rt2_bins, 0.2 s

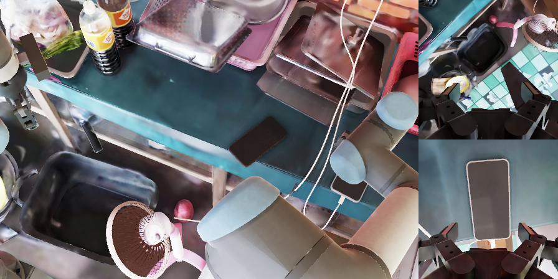R 567 -403 84, 0 0 -100, -23 -97 0, 85. L 333 301 301, -1 1 -100, -66 -75 0, 85. Camera -2 -239 1253, 39 15 -91, 37 -93 0

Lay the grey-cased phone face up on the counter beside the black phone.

0 130 127 122 129 129 130 0 128 128 128 128 128 128 0
